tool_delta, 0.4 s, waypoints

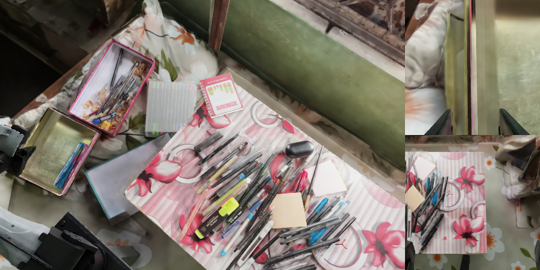R 346 356 -131, 28 89 36, 78 0 -62, 98. L -514 860 271, 15 75 64, 89 19 -43, 38. Camera 774, 0 94 34, 100 0 0

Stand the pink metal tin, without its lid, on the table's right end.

L499498508500500500500
